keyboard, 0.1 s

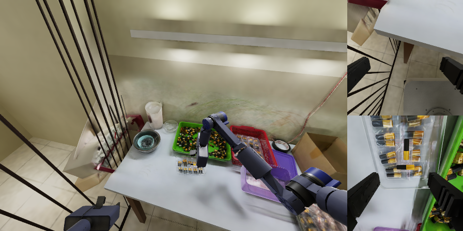R 147 699 425, 0 100 -1, 12 1 99, 55. L -276 691 203, 1 80 60, 100 -2 1, 82. Base. Camera 766, 1 66 75, 100 -1 0

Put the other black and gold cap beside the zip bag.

R> z2
